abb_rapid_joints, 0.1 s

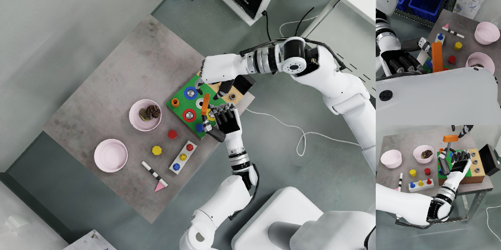R joints -86 -23 37 -73 15 6 68, 553 -40 249, -26 62 -74, 88 47 9, 33, tips -39 123 190, -45 174 208, -50 121 152, -70 125 143, -91 131 136. L joints -94 12 -114 -104 -124 -21 -73, 534 -7 197, 84 34 43, 51 -77 -39, 11, tips 22 105 201, 22 152 212, 33 118 159, 55 122 155, 77 127 151. Camera 441 145 1001, 12 -11 -99, -69 -73 0
T_ROB_R: MoveAbsJ [-86.3,-22.7,36.9,-73.2,15.2,5.7,68.3], vmax, fine, tool0;
T_ROB_R: g_MoveTo 32.8;
T_ROB_R: Set_thumb [-39.3,123.3,190.0];
T_ROB_R: Set_index [-44.6,173.8,207.6];
T_ROB_R: Set_middle [-50.0,121.4,152.0];
T_ROB_R: Set_ring [-70.2,124.8,143.0];
T_ROB_R: Set_little [-91.1,130.6,136.0];
T_ROB_L: MoveAbsJ [-94.0,12.4,-113.8,-103.7,-123.8,-21.1,-73.1], vmax, fine, tool0;
T_ROB_L: g_MoveTo 11.1;
T_ROB_L: Set_thumb [21.9,104.6,200.5];
T_ROB_L: Set_index [22.3,152.3,211.7];
T_ROB_L: Set_middle [33.0,118.1,159.2];
T_ROB_L: Set_ring [54.9,121.9,154.7];
T_ROB_L: Set_little [76.6,126.6,150.8];

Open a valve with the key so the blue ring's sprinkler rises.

T_ROB_R: MoveAbsJ [-84.9,-21.5,37.4,-75.7,15.7,8.3,67.4], vmax, fine, tool0;
T_ROB_R: g_MoveTo 38.2;
T_ROB_R: Set_thumb [-39.2,124.0,189.8];
T_ROB_R: Set_index [-44.7,173.0,207.6];
T_ROB_L: MoveAbsJ [-94.0,12.4,-113.8,-103.7,-123.8,-21.2,-73.1], vmax, fine, tool0;
T_ROB_L: g_MoveTo 0.0;
T_ROB_L: Set_thumb [21.9,104.4,200.5];
